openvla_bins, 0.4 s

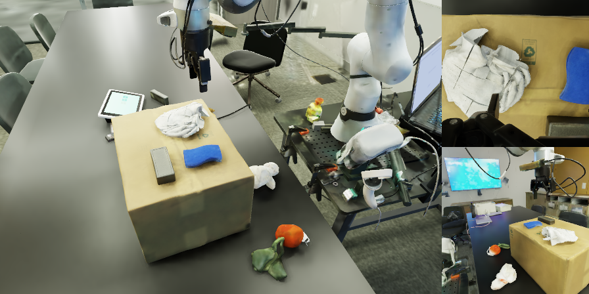R -66 -181 837, 1 77 64, 38 59 -71, 89. Camera 845, 0 -77 -64

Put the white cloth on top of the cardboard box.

128 128 128 128 128 128 254
